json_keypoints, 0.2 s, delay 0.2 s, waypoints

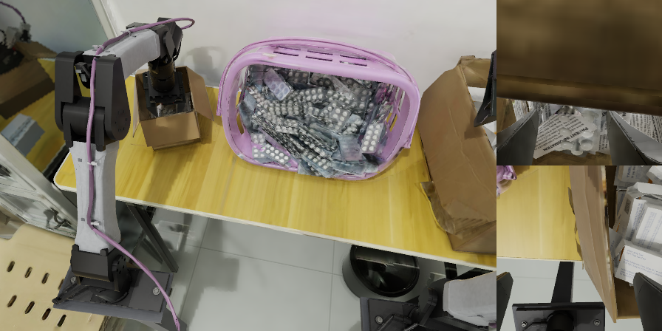R 276 -359 313, 47 -2 -88, -3 -100 0, 87. L 451 313 48, 17 19 -97, 34 -93 -12, 49. Camera -121 17 716, 54 7 -84, 12 -99 0
{"right": {"points": [218.9, -356.9, 418.8, 277.2, -305.7, 312.8, 273.9, -412.7, 313.3]}, "left": {"points": [429.8, 291.1, 164.4, 462.2, 281.1, 44.2, 439.0, 345.8, 52.4]}}

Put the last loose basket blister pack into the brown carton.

{"right": {"points": [218.9, -356.9, 419.0, 277.3, -305.7, 313.0, 274.0, -412.6, 313.6]}, "left": {"points": [414.5, 285.9, 192.2, 457.0, 277.9, 75.1, 434.4, 342.4, 82.7]}}
